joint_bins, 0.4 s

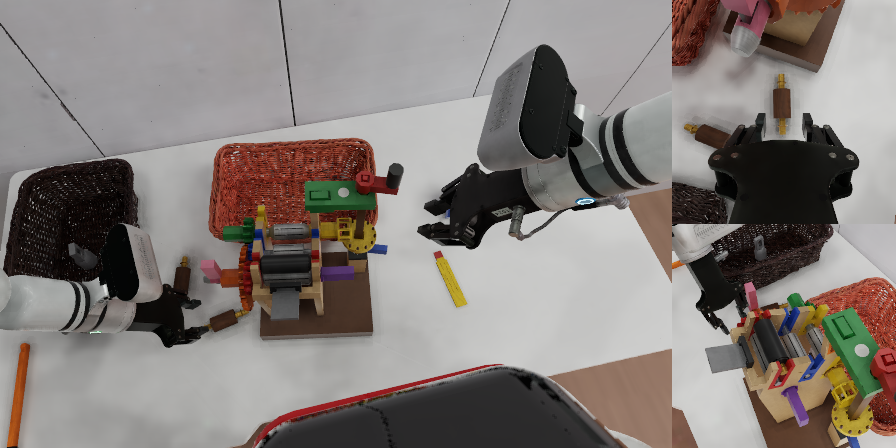R joints 45 77 -78 -118 -93 -106 186, 318 -120 339, 27 46 -85, 86 -51 0, 25. L joints -32 -74 128 72 80 58 -110, 345 213 92, 9 -45 -89, -98 -18 -1, 39. Camera 112 38 792, 44 -10 -89, -21 -98 0

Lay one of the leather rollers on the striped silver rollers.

128 128 128 128 128 128 128 110 129 116 129 111 128 123 140 168
